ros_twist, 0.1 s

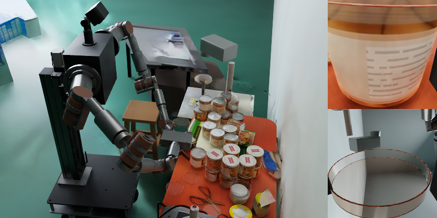R 436 -200 281, 9 99 -7, -100 9 2, 70. L 512 -133 48, 68 -71 -19, -72 -69 0, 70. Camera 493 -1562 1330, -8 82 -56, 99 10 0

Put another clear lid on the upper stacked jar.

right_twist: {linear: {x: 0.000, y: 0.000, z: 0.000}, angular: {x: 0.00, y: 0.00, z: 0.00}}
right_gripper: {position: 0.068}
left_twist: {linear: {x: 0.005, y: -0.001, z: -0.027}, angular: {x: -0.05, y: 0.04, z: 0.05}}
left_gripper: {position: 0.058}
